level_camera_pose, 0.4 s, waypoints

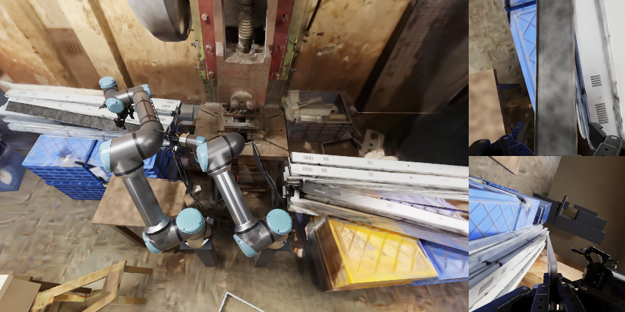R -479 1055 884, -95 10 31, -21 -92 -34, 9. L -656 1021 944, -4 100 1, 30 0 95, 86. Camera 1208, -1 82 57, 100 1 0
R380764471405510531479408466009 L336755486496600501530500595086

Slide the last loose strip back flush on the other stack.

R380763471405508529470469410000 L319753490476597507529500596086
